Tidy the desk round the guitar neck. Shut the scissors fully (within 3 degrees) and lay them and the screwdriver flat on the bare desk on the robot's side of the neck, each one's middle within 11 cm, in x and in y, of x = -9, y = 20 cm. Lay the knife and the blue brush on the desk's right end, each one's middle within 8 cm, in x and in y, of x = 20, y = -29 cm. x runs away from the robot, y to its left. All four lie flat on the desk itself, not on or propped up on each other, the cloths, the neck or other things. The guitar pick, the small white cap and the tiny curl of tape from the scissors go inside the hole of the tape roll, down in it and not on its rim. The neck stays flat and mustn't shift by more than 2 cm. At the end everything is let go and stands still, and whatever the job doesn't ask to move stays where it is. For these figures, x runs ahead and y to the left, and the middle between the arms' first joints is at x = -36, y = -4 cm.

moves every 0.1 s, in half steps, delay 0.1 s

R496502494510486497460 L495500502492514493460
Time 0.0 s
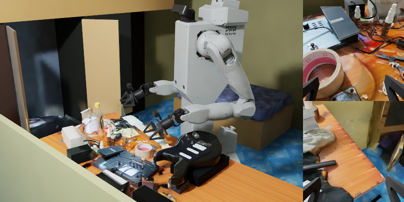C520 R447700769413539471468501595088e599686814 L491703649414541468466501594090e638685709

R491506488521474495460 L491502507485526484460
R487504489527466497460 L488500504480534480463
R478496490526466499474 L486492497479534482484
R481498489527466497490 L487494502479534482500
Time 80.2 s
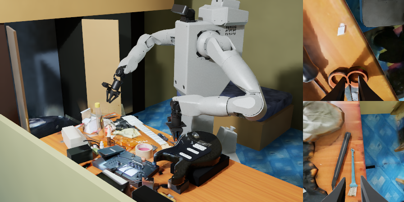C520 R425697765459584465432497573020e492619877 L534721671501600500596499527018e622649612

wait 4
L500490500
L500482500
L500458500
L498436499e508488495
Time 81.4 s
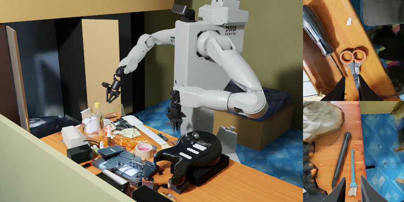C520 R425697765458584465432497573020e492619877 L534704671501600502596498527018e622644609

L500440481
L501478492
L506500502
L505502504
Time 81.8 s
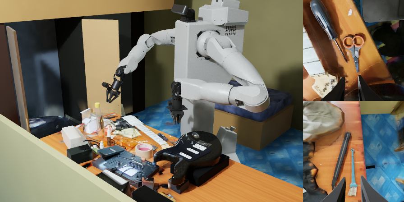C520 R425697765458584465432497573020e492619877 L534694667500600500596500527018e621637605

hold
hold
hold
hold
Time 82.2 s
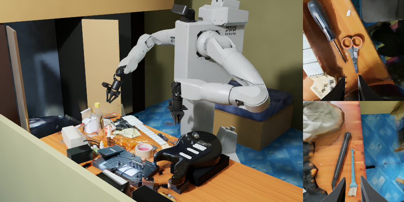C520 R425697765458584465432497573020e492619877 L534694667500600500596500527018e622637605

hold
hold
hold
hold
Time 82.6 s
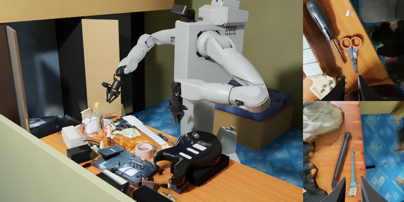C520 R425697765458584465432497573020e492619877 L534694668501600500596499527018e622637605

hold
hold
hold
hold
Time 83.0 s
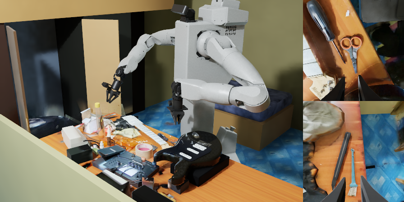C520 R425697765458584465432497573020e492619877 L534694668501600500596499527018e622637605

hold
hold
hold
hold
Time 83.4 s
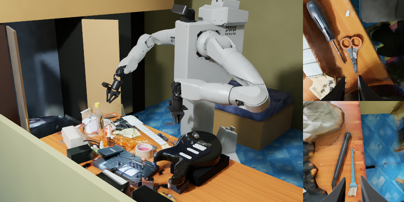C520 R425697765458584465432497573020e492619877 L534694668501600500596499527018e622637605

done
